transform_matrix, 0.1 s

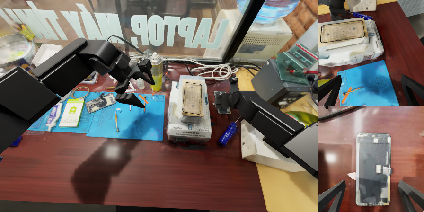R 576 -296 35, 43 -2 -90, -2 -100 1, 86. L 487 67 241, -21 -64 -73, -95 31 0, 95. Base. Camera 218 24 630, 49 0 -87, 1 -100 0
right matrix: 0.904 -0.018 0.426 0.576 -0.011 -1.000 -0.019 -0.296 0.426 0.012 -0.904 0.035; gripper: 0.086
left matrix: -0.225 -0.951 -0.210 0.487 -0.700 0.308 -0.645 0.067 0.678 0.001 -0.735 0.241; gripper: 0.095
base: 0.000 0.000 0.000

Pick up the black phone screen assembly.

right matrix: 0.906 -0.020 0.423 0.574 -0.014 -1.000 -0.019 -0.297 0.423 0.011 -0.906 0.033; gripper: 0.088
left matrix: -0.225 -0.951 -0.211 0.487 -0.698 0.309 -0.646 0.067 0.680 0.002 -0.733 0.242; gripper: 0.096
base: 0.000 0.000 0.001
